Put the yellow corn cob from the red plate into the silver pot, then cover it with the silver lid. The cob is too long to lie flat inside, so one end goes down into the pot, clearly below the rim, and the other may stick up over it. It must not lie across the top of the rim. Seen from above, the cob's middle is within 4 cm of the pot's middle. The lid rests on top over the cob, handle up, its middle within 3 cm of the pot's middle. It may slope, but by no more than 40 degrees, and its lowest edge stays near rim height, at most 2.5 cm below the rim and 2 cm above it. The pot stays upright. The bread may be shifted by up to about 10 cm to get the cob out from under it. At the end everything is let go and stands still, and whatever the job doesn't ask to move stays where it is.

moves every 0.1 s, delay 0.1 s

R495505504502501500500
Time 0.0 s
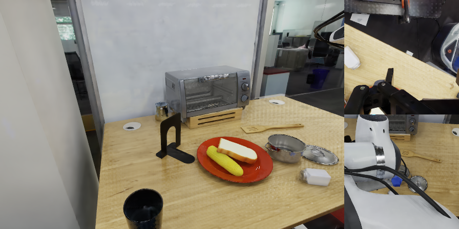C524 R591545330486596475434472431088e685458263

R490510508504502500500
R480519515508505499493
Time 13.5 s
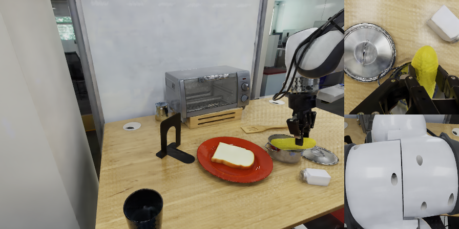C524 R608587382513597479415500447033e641449310

R501498500
R501498499
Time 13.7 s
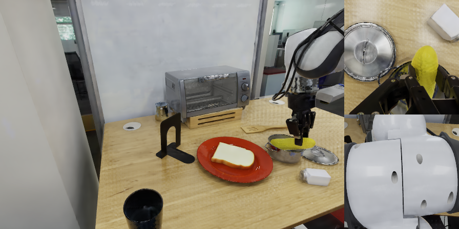C524 R608586382513597479415500447033e641449311

R501498498
R501498498
R501498498
R501498498
R501498498
R501498498
R501498498
R501498498
R501498498
R501499498
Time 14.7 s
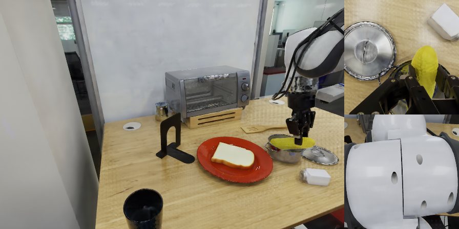C524 R608586382513597479415500447033e641449310

R502500497
R502500497
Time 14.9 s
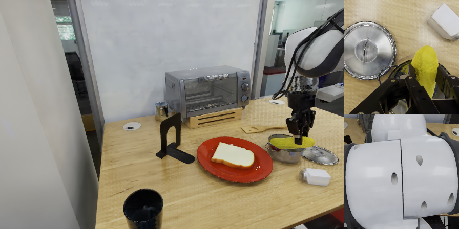C524 R608586382513597479415500447033e641449310

R501500498
hold
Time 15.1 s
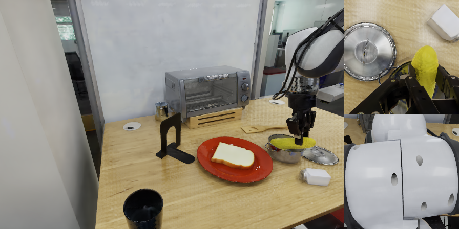C524 R608586382513597479415500447033e641449310

hold
hold
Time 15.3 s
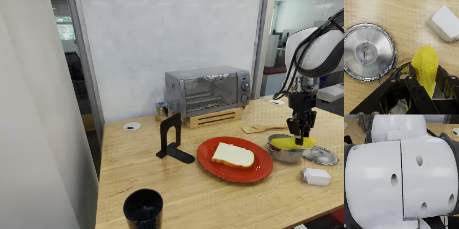C524 R608586382513597479415500447033e641449310

R500500500500500500519
R500500500500500500519
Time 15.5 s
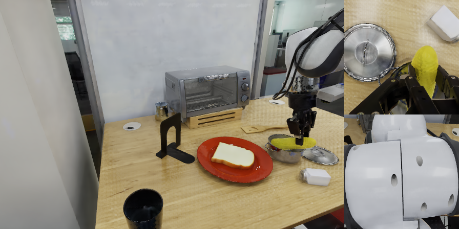C524 R608586382513597479415500447037e641449310

R500500500500500500519
R500500500500500500512
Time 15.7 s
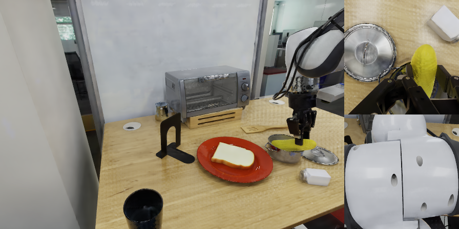C524 R608586382513597479415500447049e641449310

hold
hold
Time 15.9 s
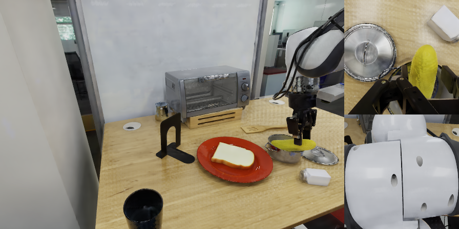C524 R608586382513597479415500447052e641449310

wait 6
R499493501501497501500
R499485502502495502500
R499470504504489505500
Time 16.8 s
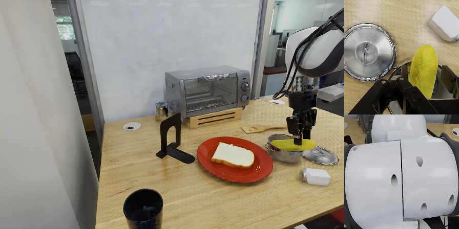C524 R608585382513597479415500447052e641448309

R500458505505485507500
R516468508507480509494
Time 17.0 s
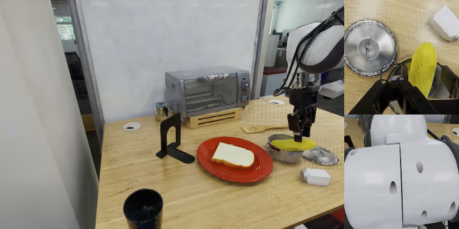C524 R608580384512598482419499441052e643447305

R532483509508476510494
R546507510509476510491
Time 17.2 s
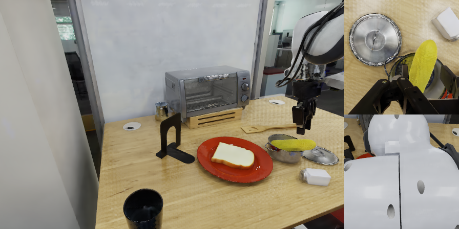C524 R611575385510599487426498432046e645446301

R553525512510476510495
R549531512509479508493
